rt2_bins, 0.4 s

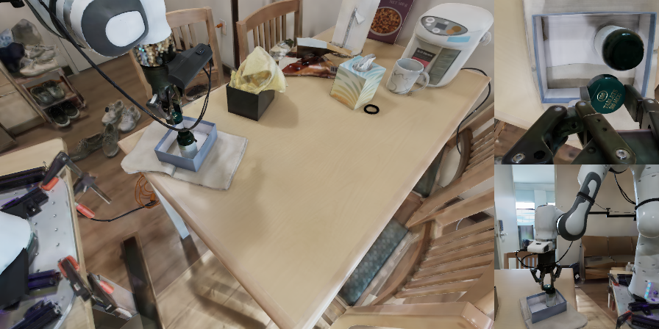R 452 129 141, 1 2 -100, -76 -65 -2, 40. Camera 358 -421 581, 32 54 -78, 86 -51 0

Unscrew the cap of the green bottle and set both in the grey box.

0 126 136 127 128 128 128 254
